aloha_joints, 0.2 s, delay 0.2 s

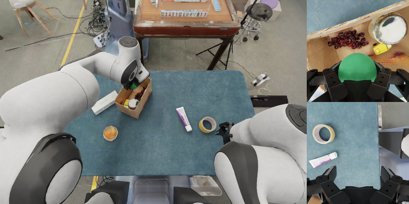R joints 0 -40 -1 -154 1 113 45, 323 -250 299, -4 2 -100, -100 2 4, 85. L joints 2 27 -13 -102 13 129 63, 651 155 158, 3 7 -100, -81 59 2, 53. Camera 246 3 852, 40 4 -92, 9 -100 0
[0.032, 0.479, -0.227, -1.783, 0.234, 2.255, 1.108, 0.62, -0.004, -0.691, -0.014, -2.694, 0.018, 1.964, 0.789, 1.00]

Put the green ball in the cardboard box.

[0.004, 0.569, -0.187, -1.813, 0.294, 2.370, 1.053, 0.15, -0.004, -0.691, -0.014, -2.694, 0.018, 1.964, 0.789, 1.00]
